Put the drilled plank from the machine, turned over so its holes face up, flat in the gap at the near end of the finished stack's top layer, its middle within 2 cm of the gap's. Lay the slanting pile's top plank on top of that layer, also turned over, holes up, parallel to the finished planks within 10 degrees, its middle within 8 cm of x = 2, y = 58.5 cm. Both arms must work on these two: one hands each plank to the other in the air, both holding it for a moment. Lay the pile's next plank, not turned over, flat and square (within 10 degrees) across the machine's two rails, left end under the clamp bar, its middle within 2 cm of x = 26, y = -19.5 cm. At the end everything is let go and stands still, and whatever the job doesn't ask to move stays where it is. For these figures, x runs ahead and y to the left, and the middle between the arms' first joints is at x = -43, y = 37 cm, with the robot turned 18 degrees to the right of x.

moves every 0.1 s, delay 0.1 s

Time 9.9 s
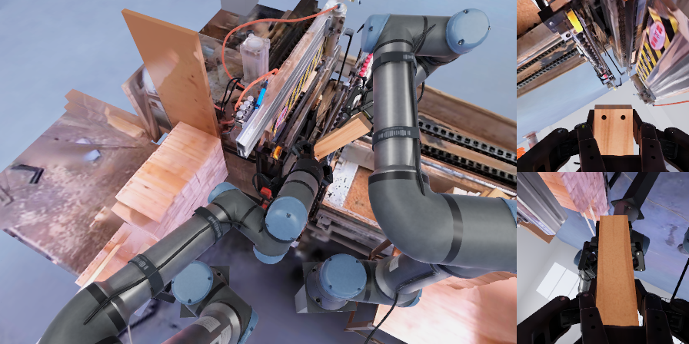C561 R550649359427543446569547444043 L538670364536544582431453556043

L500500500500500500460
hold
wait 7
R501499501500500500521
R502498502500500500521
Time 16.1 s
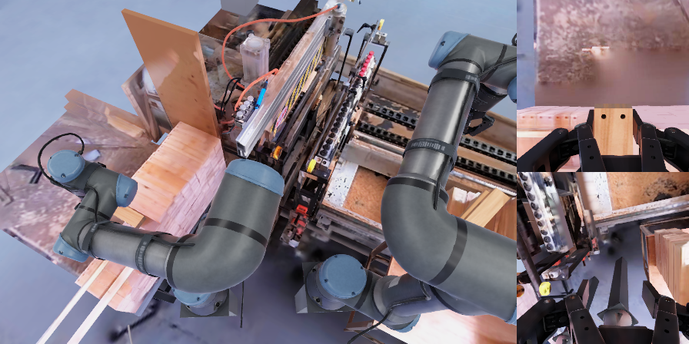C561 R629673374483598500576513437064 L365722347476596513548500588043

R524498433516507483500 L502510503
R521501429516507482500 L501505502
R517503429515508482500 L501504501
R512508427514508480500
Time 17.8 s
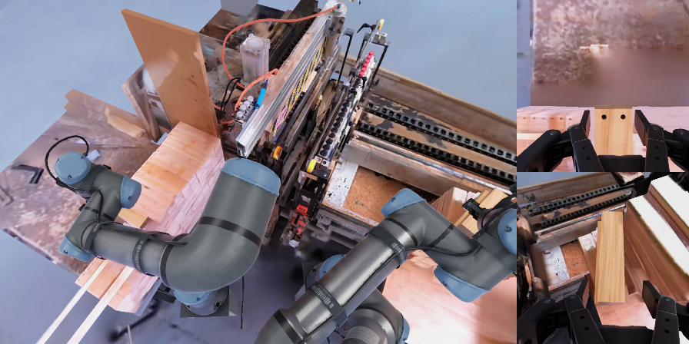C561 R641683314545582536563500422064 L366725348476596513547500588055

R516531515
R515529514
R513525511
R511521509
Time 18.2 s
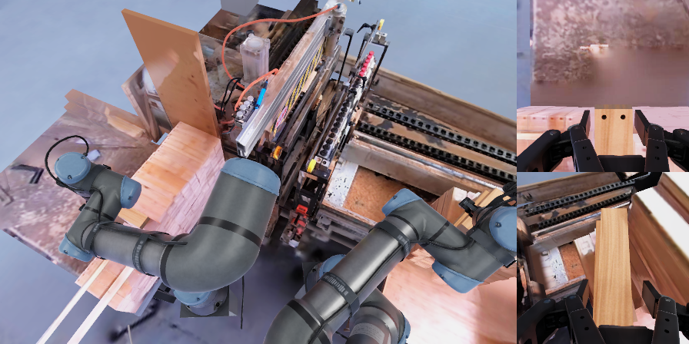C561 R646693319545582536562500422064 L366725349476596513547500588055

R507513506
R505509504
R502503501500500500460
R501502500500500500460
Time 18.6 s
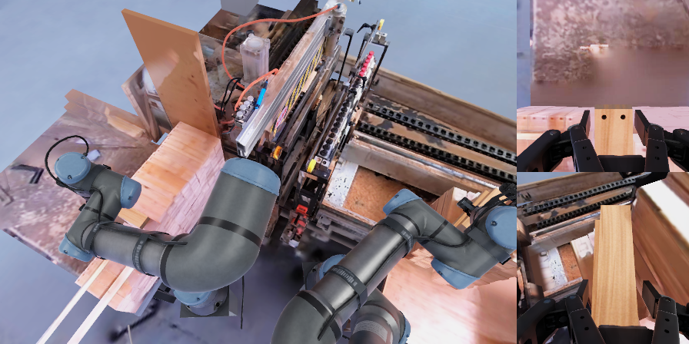C561 R649698321545582535562500422063 L366725349476596513547500588055

R500499500500500500460
R500499500500500500460
R500499500500500500460
R500499500500500500460
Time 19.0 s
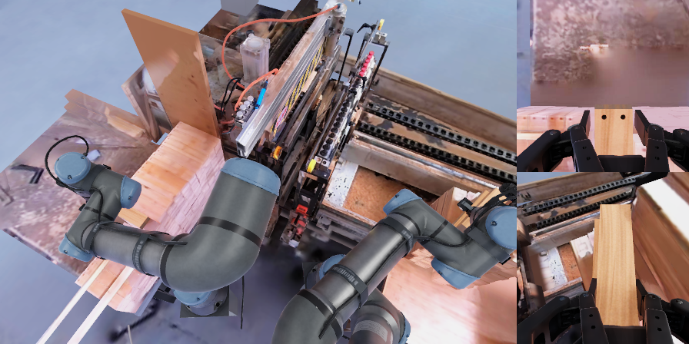C561 R649698321545582535562500422043 L366725349476596513547500588055

R500497500500500500460 L496500502
R500495500 L491500505
R500484500 L482500510
R500475500 L476500513
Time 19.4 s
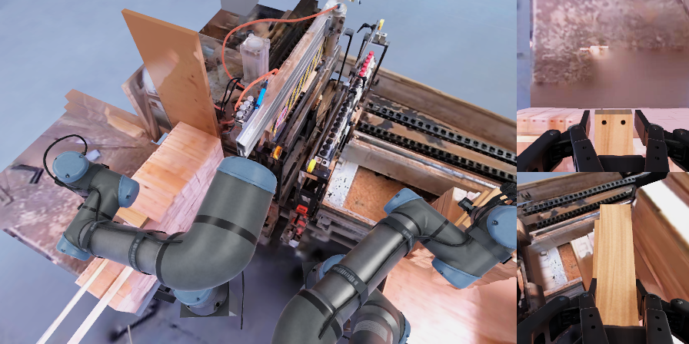C561 R649697321545582535562500422043 L364725350477596513547500588055

R494469508499497503490 L479500511
R488472516498494507490 L485500508
R472484533494488515490 L494500503500500500460
R461497542491484521490 L498500500500500500460
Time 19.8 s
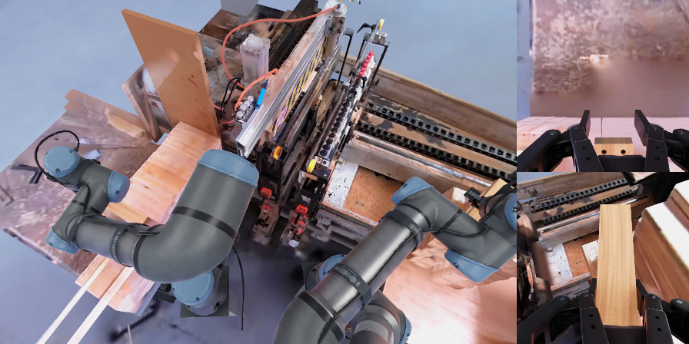C561 R646687324538585536566502425043 L357725353477596513547500588054

R447505548488480526490 L507500495500500500462
R441504546488480527490 L512500491500500500477
R434499541486481528490 L518500489500501500491
R432494535485482528490 L521500488
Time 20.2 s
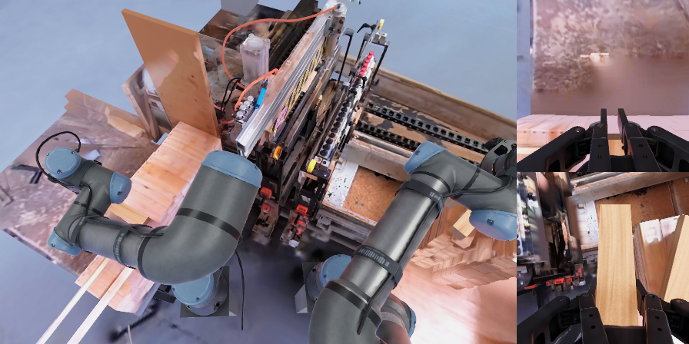C561 R627688341500596527579516441043 L360725352477596513547500588015

R430487528484483528490 L520500489
R429483524484484527490 L517500490
R429476518482486526490 L508495496
R429471515481487525490 L502490499
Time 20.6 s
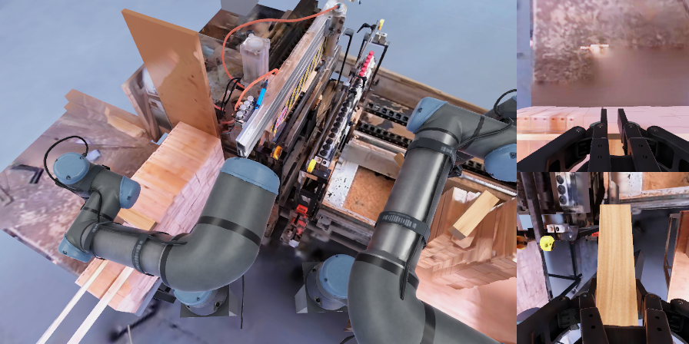C561 R601683351463593503581534453043 L366725348477596513548500588015

R431465511480488523490 L499473503
R433462510480489522490 L502459504499499501500
R436458508479491521490 L518447507497499503540
R438455509478493520490 L533445508495499504540
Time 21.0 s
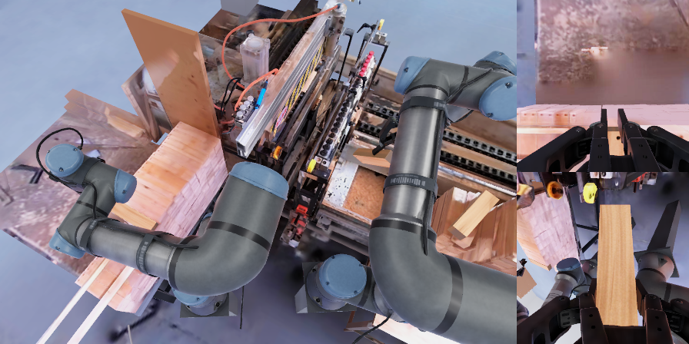C561 R576670355439575474576546455043 L367715349476596512547501588015

R442454508478494517490 L549444509495499505540
R446455508478495514490 L553445509495499506535
R460466506483496510490 L557447508497499507524
R472476505488497507490 L556447506498499508512
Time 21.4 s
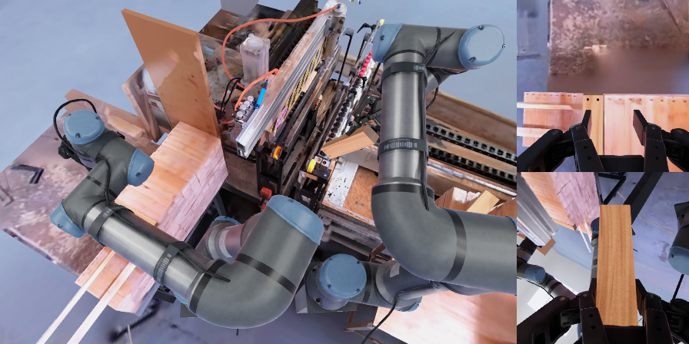C561 R555654358428550451569548447043 L384695352470595505546510588058

R487489502495499503490 L557447503501499508500
R494496501 L557446502503500508500
R500500501 L558447499507501508500
L558448498509501508500
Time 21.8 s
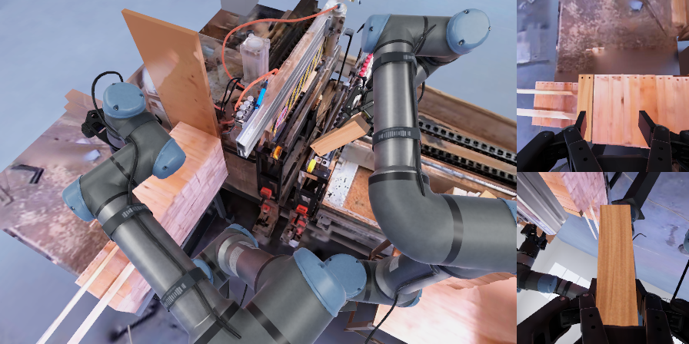C561 R550649359427543447568547444043 L405675353461592506544513589064

L559449495512501506500
L559449494513501505500
L560450492517501502500
L561451492519501501500
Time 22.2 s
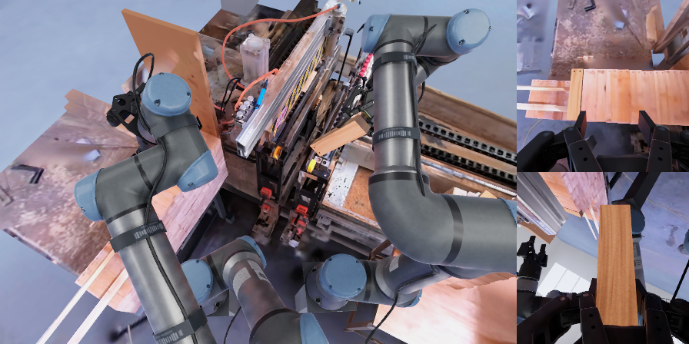C561 R550649359427543447568547444043 L427656352454586520545503589064

L562452491522501496500
L563453491523502493500
L565456493525502487500
L568459495526502483500
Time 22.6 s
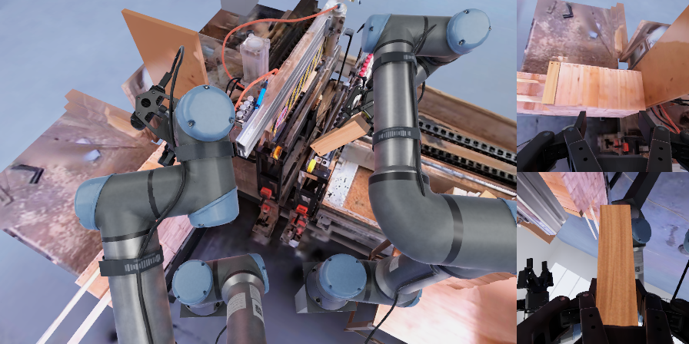C561 R550649359427543447568547444043 L450639349459580544545476586064

L571464498526500477500
L573468499524500473500
L576477503521499468500
L577484505518500465500
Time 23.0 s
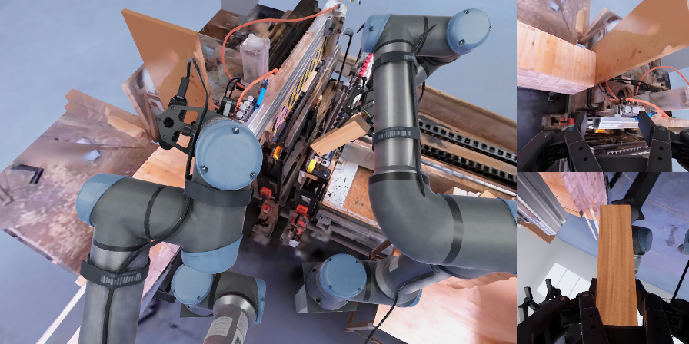C561 R550649359427543447568547444043 L476626348482570569532438572064

L579497507513498463500
L578504507509497462500
L576519506504495462500
L573527505502495462500
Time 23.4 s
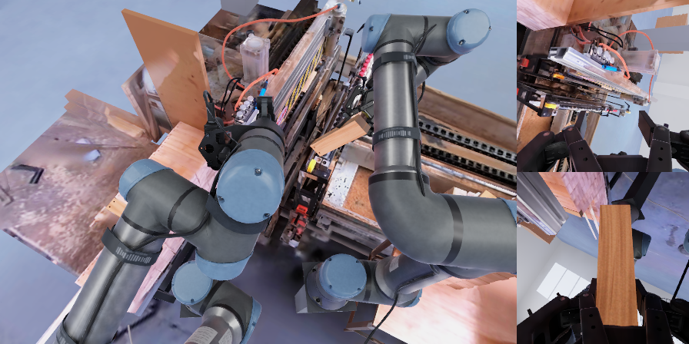C561 R550649359427543447568547444043 L505624350511559580495420560064

L566541502499493463500
L560548501498492464500
L547557499495490467500
L539559498494490469500
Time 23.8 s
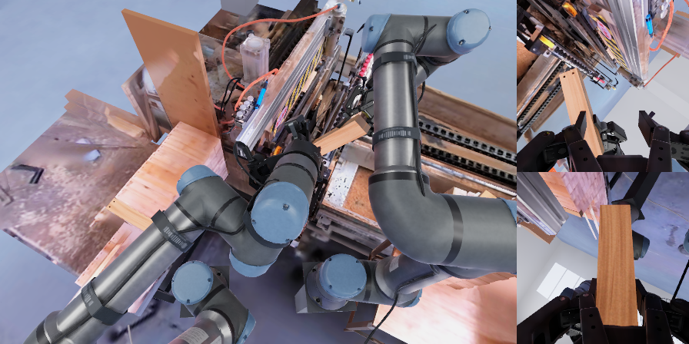C561 R550649359427543447568547444043 L528639351530550581454433558064

L524548497495492477500
L516536497497494484500
L506517499499497494500
L503508500
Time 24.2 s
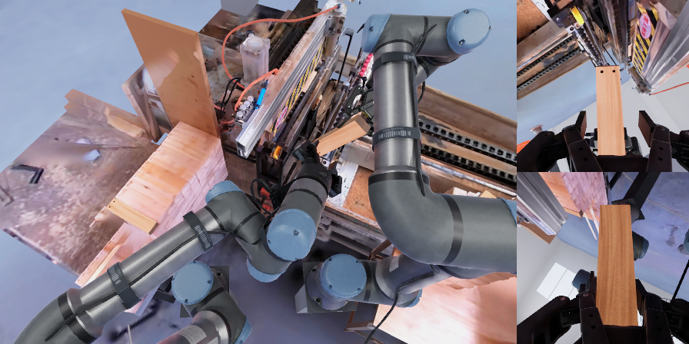C561 R550649359427543447568547444043 L537655350535546582433452556064

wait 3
L501502504
L502504508
L505508518499500499500
L507512524
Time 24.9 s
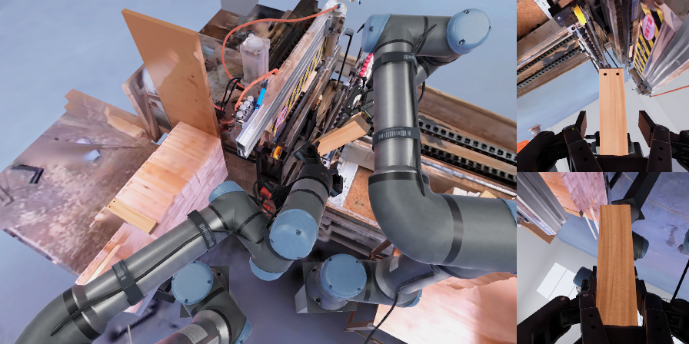C561 R550649359427543447568547444043 L538657352535546582432452556064

L509515527
L509515525
L508513521
L506511518
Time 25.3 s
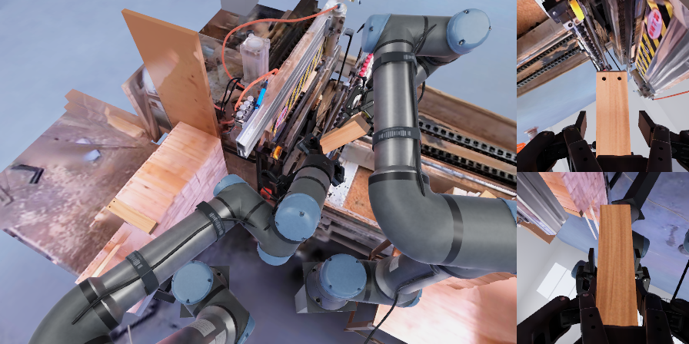C561 R550649359427543447568547444043 L542661361535546581432453556064

L504507511
L503505508
L501502503500500500460
L500501502500500500460
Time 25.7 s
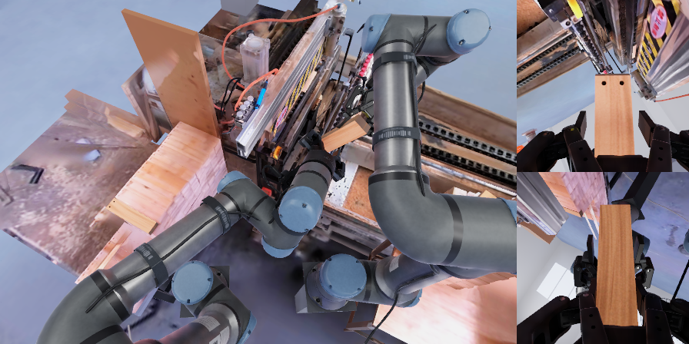C561 R550649359427543447568547444043 L543664365535546581432453556063

L500499500500500500460
L500500500500500500460
L500500500500500500460
L500500500500500500460
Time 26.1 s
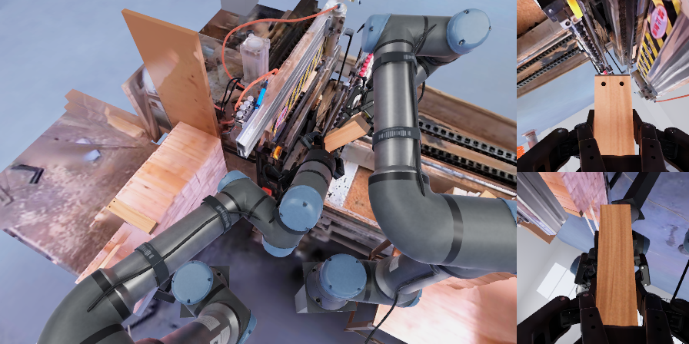C561 R550649359427543447568547444043 L543664365535546581432453556043

L500500500500500500460
hold
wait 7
R501500500500500500521
R502499501500500500521
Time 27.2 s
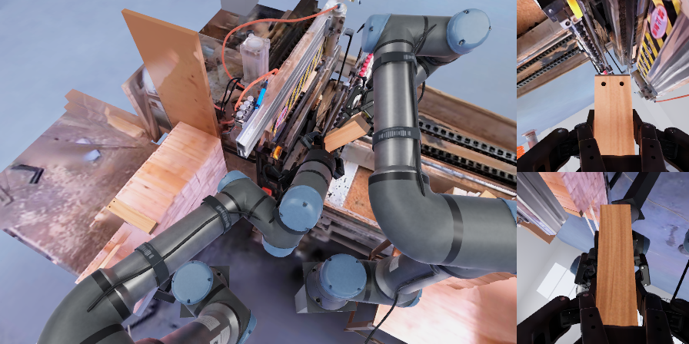C561 R550649359427543447568547444043 L543664365535546581432453556043

R510495507500500500521 L498498496
R517492512500500500515 L497496493
R530497517503500497500 L493482488502501504490
R539505519505500493500 L490470487503503508490
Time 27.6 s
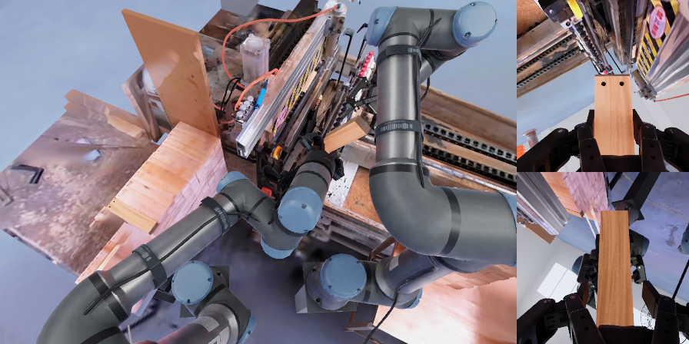C561 R554647362427543447568547444064 L542663364535546581432453556043

R550520519509501487500 L486447494508507518490
R554531518511502484500 L485436502510510525490
R559537517513504481500 L478428508512512531490
R560536517513505480500 L472428508511512533490
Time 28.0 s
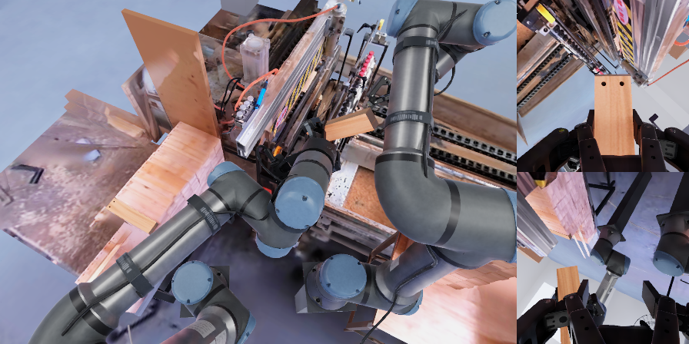C561 R572655369434560455574542448064 L538644362532546583451433556043

R563533517512506478500 L461432505510511535490
R564530518512507478500 L455436502509511536490
R567525517512508478500 L444446498506509537490
R568521517512510479500 L439451495504508538490
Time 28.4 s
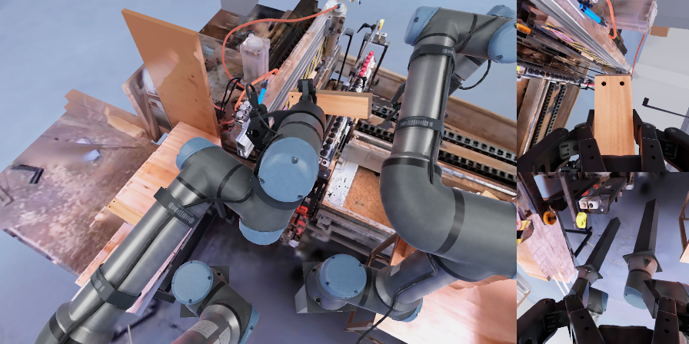C561 R595667376451582471580529448064 L523620364523548585494414551043

R566515514511510479500 L432464490500506538490
R563512513510511480500 L428473487497505538490
R547507508507508485500 L424489483493503536490
R534504506505506490500 L424498481490501535490
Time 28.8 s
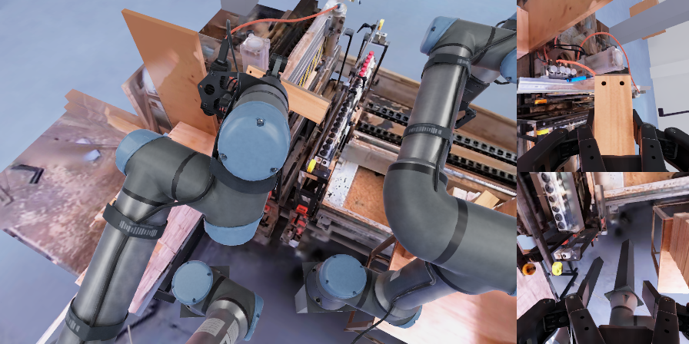C561 R618673381471595488579516440064 L498607361504556583539423550043

R515501502502502496500 L425514480486499531490
R507500500 L427523481483498528490
L432538485481496523490
L436546489479494519490
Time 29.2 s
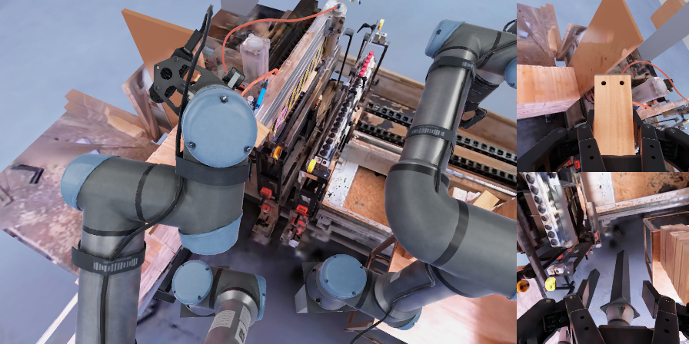C561 R624673382477597491578513438064 L471613354479567572563453562043

L442554495479493514490
L445556499480492510490
L450561506482492505490
L451562510484492503490
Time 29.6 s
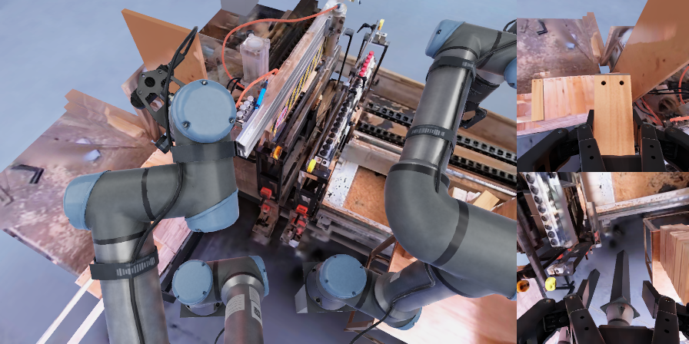C561 R624673382477597491578513438064 L450632353461577550563483576043

L453563514486492500490
L455563516488493499490
L457564519490493497490
L458564520492494497490
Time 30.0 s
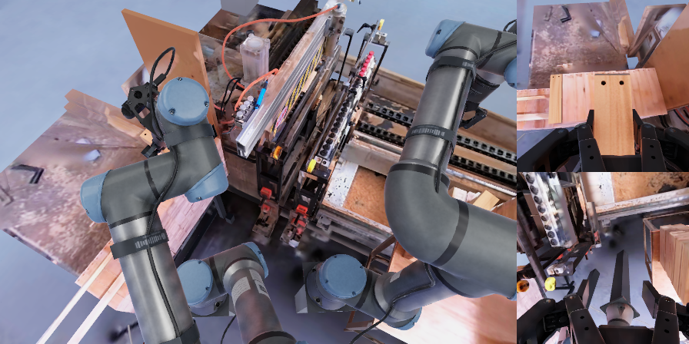C561 R625673382477597491578513438064 L432655358457584532555497583043

L459565521493495496490
L460566521495496496490
L462567522496496496490
L464568522497497497490
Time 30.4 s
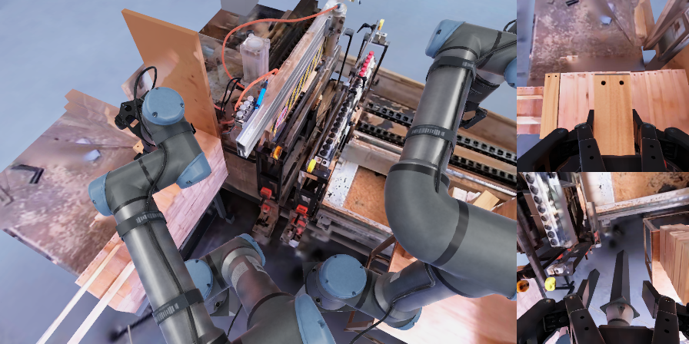C561 R625673382477597491578513438064 L417679366459588522550501587043

L468566522498498497490
L471564521500499497490
L479549516
L486535511500500498490
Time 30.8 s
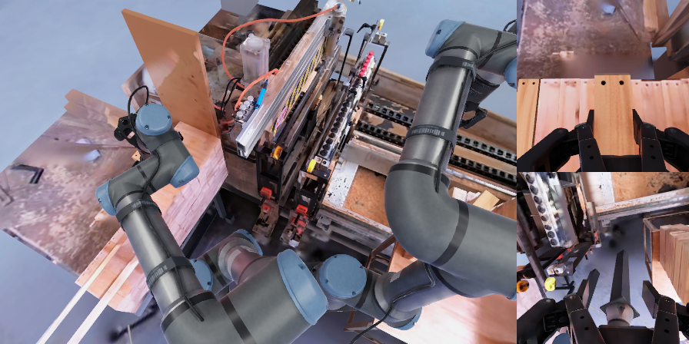C561 R625673382477597491578513438064 L406702374462590520547501588043

L494516505
L498507502
hold
hold
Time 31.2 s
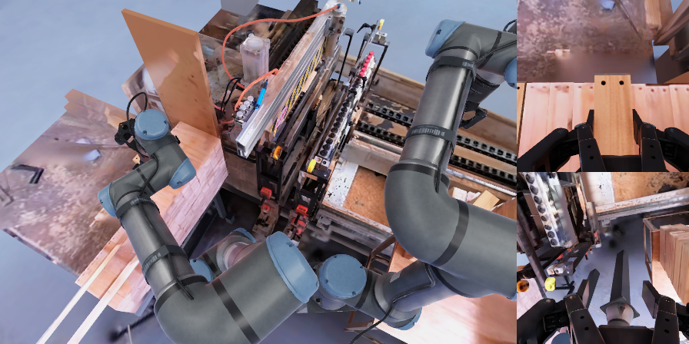C561 R625673382477597491578513438064 L403709376463591520547500588043

L500505500
L500509500
L500517500
L500522500500501499490
L501522500
L500518500
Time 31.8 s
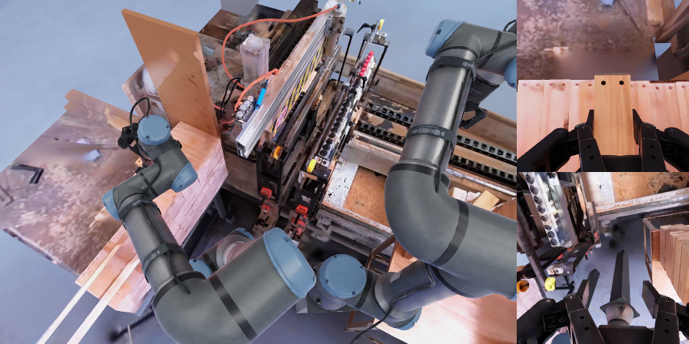C561 R625673382477597491578513438064 L403715376463591520548500588043

L500511500
L500507500
L500503499
hold
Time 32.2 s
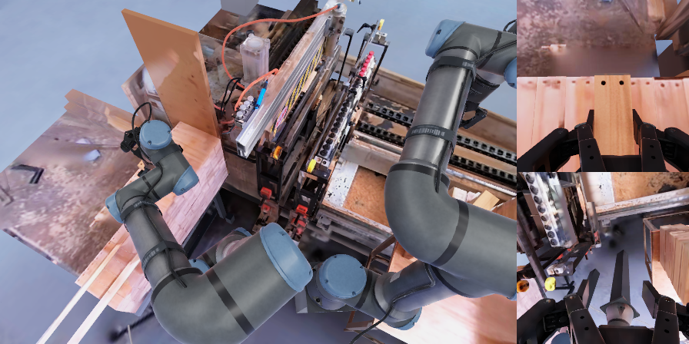C561 R625673382477597491578513438064 L404718376464591520548499588043

R503500494502501498500 L500500499499500500527
R506499488504502497500 L501498500499500500527
R513497469509503493500 L502491499499500500527
R519496455512504490500 L503484499500500500520
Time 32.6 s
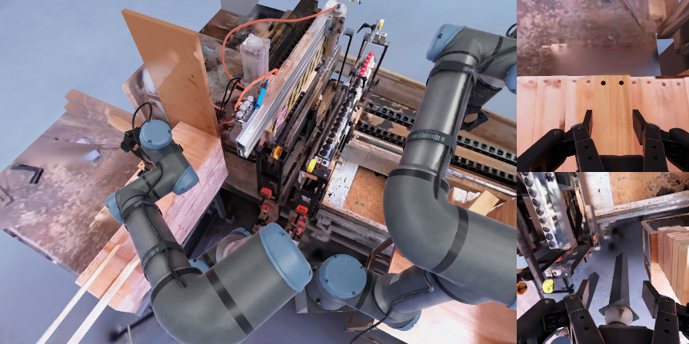C561 R626673379479598495577513438064 L404718376464591520548500588055

R523497439515506485500 L499475500501500500509
R523499435516507483500 L494471503
R519502430517507481500 L476474513500500500518
R516504429516507481500 L461479521500500500518
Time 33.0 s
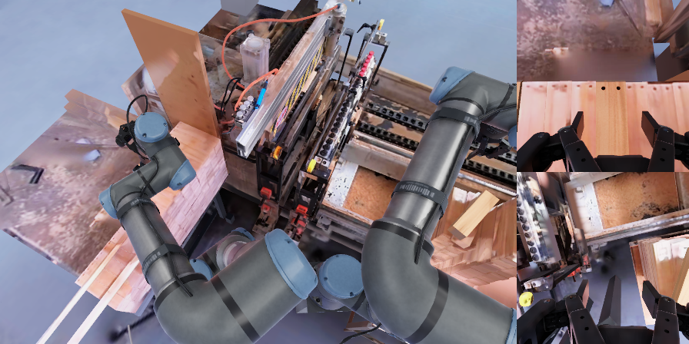C561 R634673358498599514574511434064 L402710376464591520548500588071

R511508428515508480500 L444487530500500500516
R509511429514509480500 L438488533
R505514433512509480500 L438491533
R503515437511509480500 L442491531
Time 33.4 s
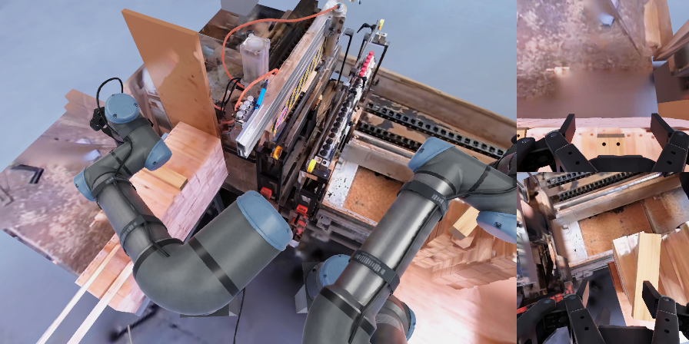C561 R638676332525592531569506428064 L383704387464591520548500588087

R500512453507507485500 L457494523
R499509466505505489500 L468495517
R499504485502502495500 L486498507
R500502494 L494499503
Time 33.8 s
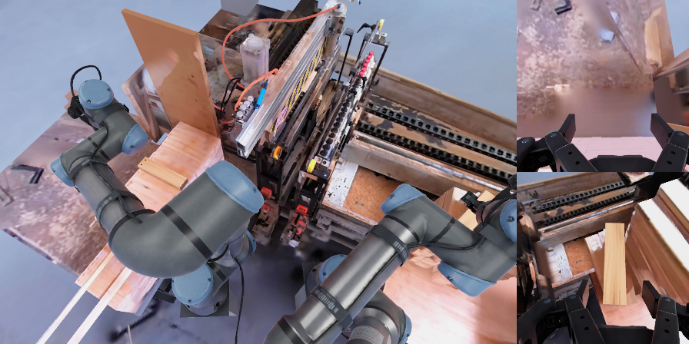C561 R639680316543583536564500423064 L368702395464591520548500588087

hold
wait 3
R501505501
R502511502
R505523504
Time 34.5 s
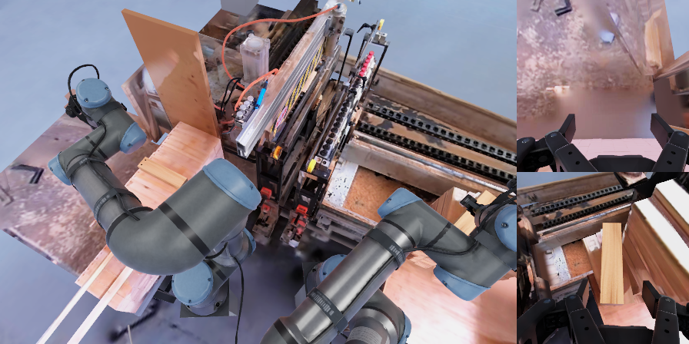C561 R639681315545582536564500423064 L367702395464591520548500588087

R507531506
R509537508
R510537509
R511534509
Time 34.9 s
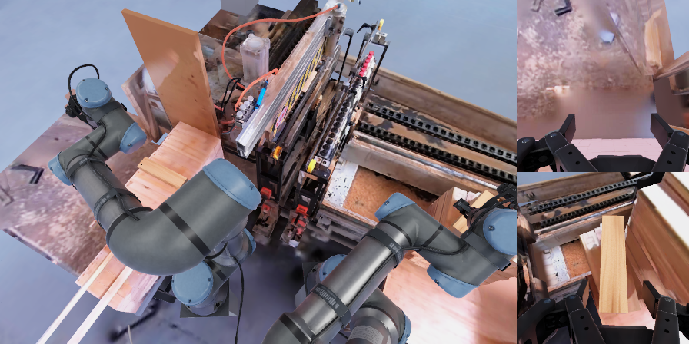C561 R642692317545582536564500423064 L367702395464591520548500588087

R512530510
R511523509
R510519508
R506513505
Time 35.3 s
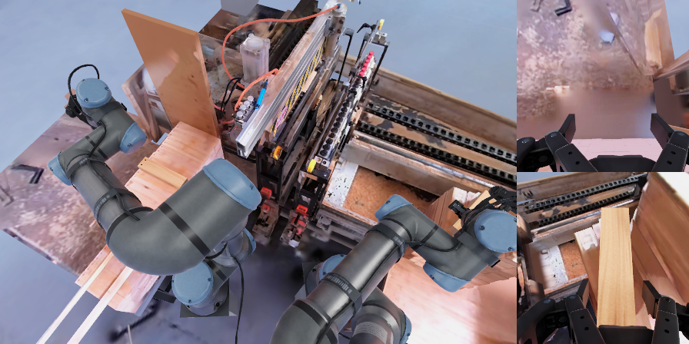C561 R646702321545582536564500423064 L367702395464591520548500588087

R504509503
R501504501500500501460
R500502500500500501460
R499500499500500500460
